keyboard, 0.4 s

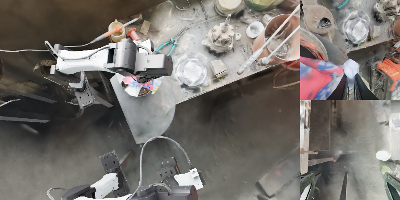R 105 773 -157, 46 87 18, 38 -1 -92, 98. L 31 772 202, 39 91 15, 87 -42 26, 11. Camera 1084, 0 99 13, 100 0 0

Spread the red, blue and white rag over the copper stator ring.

L> w1 x11
